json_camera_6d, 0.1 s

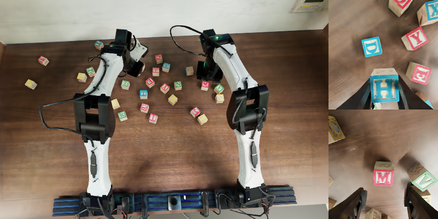R 184 -124 948, 2 38 93, 98 16 -8, 52. L -119 -173 963, 20 4 98, 86 47 -20, 30. Camera 908, -1 -36 -93
{"right": {"position": [0.184, -0.124, 0.948], "rotation": [0.181, -0.913, 0.367, 0.983, 0.162, -0.082], "gripper": 0.052}, "left": {"position": [-0.119, -0.173, 0.963], "rotation": [0.463, -0.884, -0.059, 0.862, 0.465, -0.200], "gripper": 0.030}}

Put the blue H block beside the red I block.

{"right": {"position": [0.184, -0.124, 0.948], "rotation": [0.181, -0.913, 0.366, 0.983, 0.162, -0.082], "gripper": 0.052}, "left": {"position": [-0.104, -0.144, 0.922], "rotation": [0.387, -0.920, -0.067, 0.906, 0.393, -0.160], "gripper": 0.014}}
